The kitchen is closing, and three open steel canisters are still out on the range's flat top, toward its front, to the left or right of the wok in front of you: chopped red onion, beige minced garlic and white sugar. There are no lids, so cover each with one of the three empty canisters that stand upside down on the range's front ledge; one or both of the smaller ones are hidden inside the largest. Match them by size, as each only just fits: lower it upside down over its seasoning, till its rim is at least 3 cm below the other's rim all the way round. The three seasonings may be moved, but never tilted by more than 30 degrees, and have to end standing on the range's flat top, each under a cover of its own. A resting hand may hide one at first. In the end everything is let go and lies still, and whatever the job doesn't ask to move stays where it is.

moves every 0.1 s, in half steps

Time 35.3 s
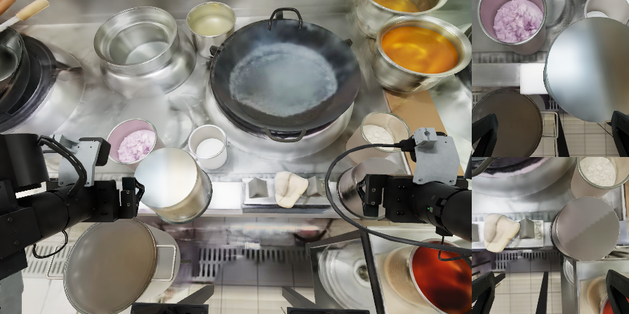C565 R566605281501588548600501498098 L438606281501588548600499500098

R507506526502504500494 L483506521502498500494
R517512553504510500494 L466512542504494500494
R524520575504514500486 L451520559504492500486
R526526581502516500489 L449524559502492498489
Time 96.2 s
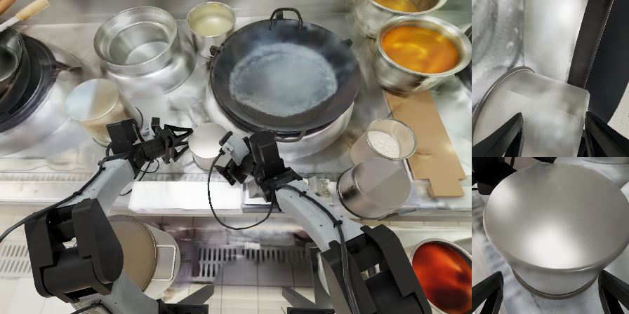C565 R484656321430553548555497583084 L459652337576537553525407529054

R526480491502504498493 L475482511
R545464478500510500494 L477456511506500504500
R562450471498514504500 L479430513513500509500
R582452467495524510500 L493406510523502513500
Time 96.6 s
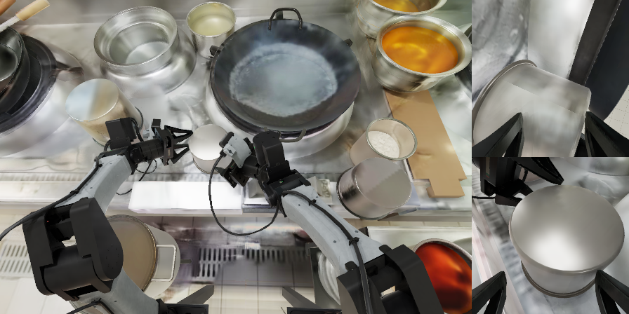C565 R485646316426549547552497585079 L459652335579539548524409535054

R599476473489534511500 L507384510531504518500
R611506480480542509500 L516364507537506520500
R615516486477546511500 L528344504545510522500
R592522499480542507500 L519356513545506518500
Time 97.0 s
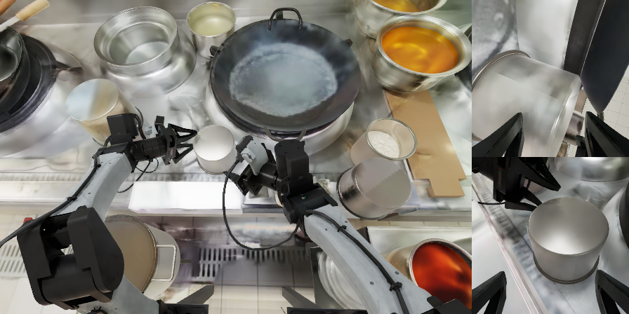C565 R494639310426544550558505581079 L464646332579541545530410530054

R596516499480544509500 L521356509545506518500
R602518494479544511500 L522360503543506516500
R619512487477548515495 L532350498545508518504
R596516497481542511495 L522360503543506516500
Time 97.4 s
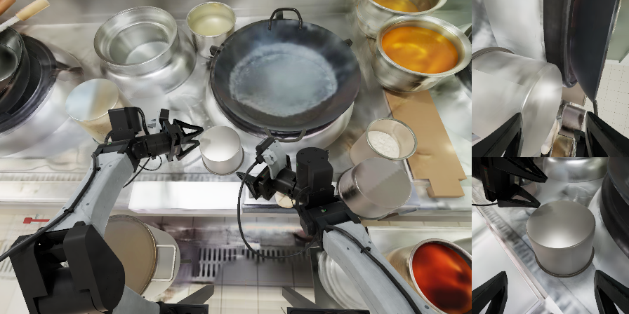C565 R503635307427540556565513575076 L470638330580542543536409521056

R596518495479542513500 L526358501545506516500
R600524493475542513500 L518368499543504516500
R620518491473546516500 L522370495545504518500
R622512489473546519500 L526366495547504519500
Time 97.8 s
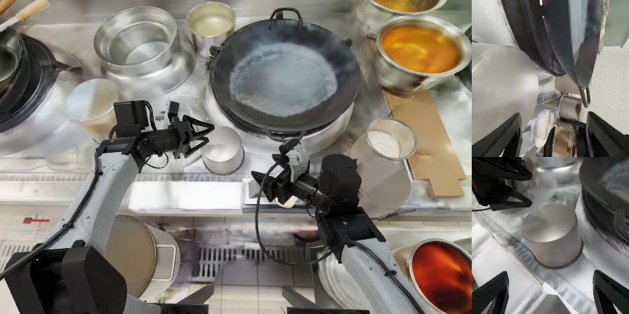C565 R514631304430536561570523567075 L479630326583541539540409510057

R624514489473546519500 L526368493549504521500
R622518489471544522495 L524376495549504521505
R620520491471542522495 L524384493551502519505
R620520493471542524500 L524392493549502519500
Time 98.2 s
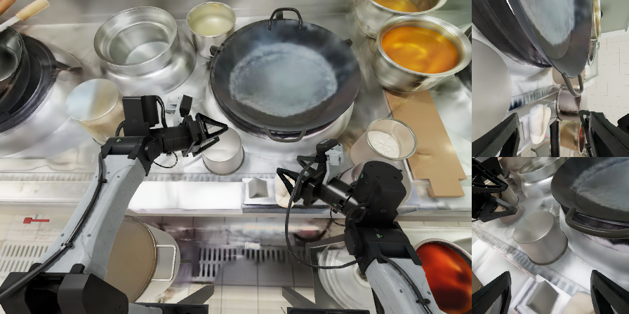C565 R528626302434532568575535556071 L488623323583541536546411495061

R592528495475534517500 L508402500543498516500
R592524499477534517500 L508412498543498516500
R600520501475534519500 L512420497543498516500
R618510504475538521500 L521418489545500516500
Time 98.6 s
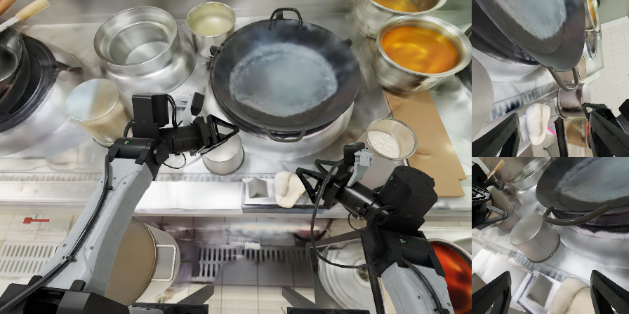C565 R537625301436531570575546548071 L493621320584542535549414486061

R595504507481532515500 L510424493541498512500
R593502511483532515500 L508436494539496512506
R603508512479532517500 L512446493539498512506
R621510513475536521500 L523452487541500514500
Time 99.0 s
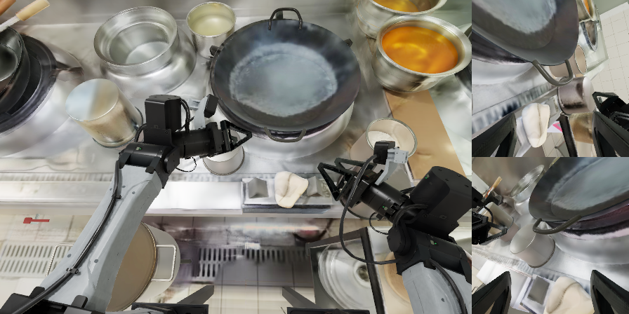C565 R548620300438528573573554541071 L500619317584542534551418474066

R599518513477532517500 L510444493539498510500
R595518513477530517494 L508448494539496510500
R605518514475530519494 L514452493543498512500
R623516517475534521500 L525460489543500512500
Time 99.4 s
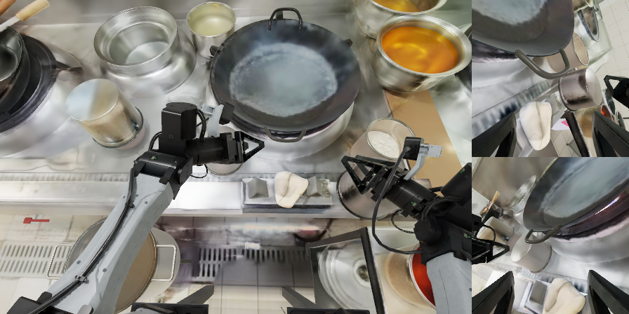C565 R561617302441527576570564531065 L508622312585543532553424461066

R599524513479530515500 L512454497539498510500
R599526513477528517500 L510458499538496508505
R607526512473528521500 L518462499543498510505
R627528515471532524500 L530472490545502510500
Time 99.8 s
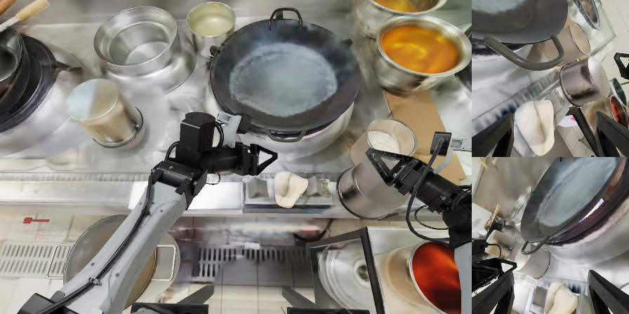C565 R572614304443525578564573523065 L516627308585544530553431450070

R599532511475528515500 L514462499538498508500
R597536509475526517495 L514464501540498508500
R604538506471528520495 L524466501544498508500
R621542507467530522500 L538478494546502507500
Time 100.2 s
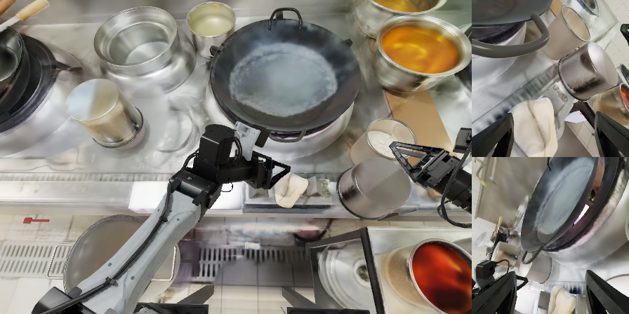C565 R583613306444525579556581514061 L524632303585544528551440439070

R618552506465530522500 L542482494546504507507
R612558502467528520500 L540484500546502507507
R606562498467526520500 L542492504545502510500
R600572493465526520495 L544500506543502510500
